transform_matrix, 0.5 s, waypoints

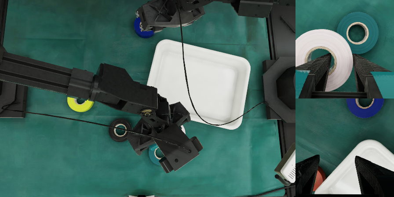R 132 -33 161, 11 38 -92, 37 -87 -32, 43. L -151 -59 87, -37 -24 -90, -55 83 0, 26. Camera -137 3 676, 16 -3 -99, 1 -100 3
right matrix: 0.924 0.366 0.107 0.132 0.302 -0.874 0.380 -0.033 0.232 -0.319 -0.919 0.161; gripper: 0.043
left matrix: -0.748 -0.554 -0.366 -0.151 -0.498 0.832 -0.244 -0.059 0.440 0.000 -0.898 0.087; gripper: 0.026

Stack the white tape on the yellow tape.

right matrix: 0.996 -0.084 0.021 0.189 -0.085 -0.995 0.061 -0.031 0.015 -0.063 -0.998 0.079
left matrix: -0.801 -0.452 -0.394 -0.076 -0.408 0.892 -0.193 0.131 0.438 0.006 -0.899 0.081; gripper: 0.010
